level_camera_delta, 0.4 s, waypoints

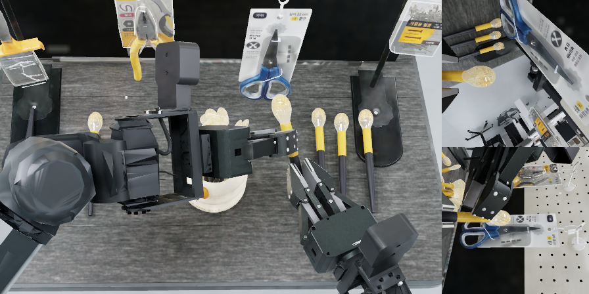R 124 684 322, -42 6 91, 91 5 42, 12. L 89 651 354, 79 47 40, 61 -68 -41, 30. Camera 875, 2 88 47, 100 -3 0

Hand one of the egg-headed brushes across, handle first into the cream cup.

R500500500500500500488 L517509509500500500470
